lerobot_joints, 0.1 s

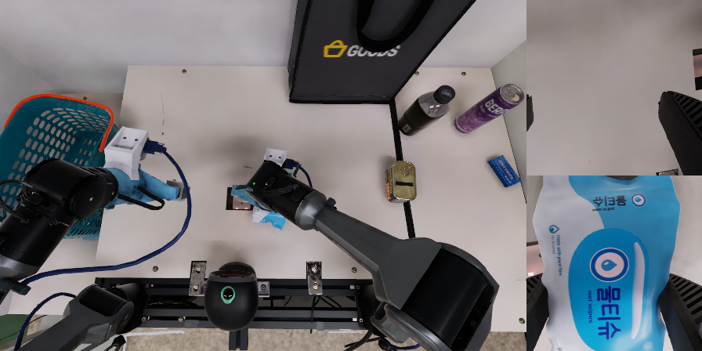R joints 49 103 -67 -6 58 63, 229 -47 179, 8 -4 -100, -16 -99 3, 76. L joints -24 71 -56 4 65 -13, 244 205 281, 27 -4 -96, -17 -98 0, 96. Camera 107 -24 835, 28 0 -96, 1 -100 0
{"right_j1.pos": 48.5, "right_j2.pos": 103.2, "right_j3.pos": -67.3, "right_j4.pos": -5.7, "right_j5.pos": 57.6, "right_j6.pos": 63.1, "right_grip.pos": 79, "left_j1.pos": -24.0, "left_j2.pos": 70.6, "left_j3.pos": -55.6, "left_j4.pos": 4.1, "left_j5.pos": 64.7, "left_j6.pos": -13.4, "left_grip.pos": 99}

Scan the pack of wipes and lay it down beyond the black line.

{"right_j1.pos": 48.9, "right_j2.pos": 98.8, "right_j3.pos": -70.5, "right_j4.pos": -7.0, "right_j5.pos": 64.2, "right_j6.pos": 63.4, "right_grip.pos": 37, "left_j1.pos": -24.0, "left_j2.pos": 70.6, "left_j3.pos": -55.6, "left_j4.pos": 4.1, "left_j5.pos": 64.7, "left_j6.pos": -13.4, "left_grip.pos": 100}
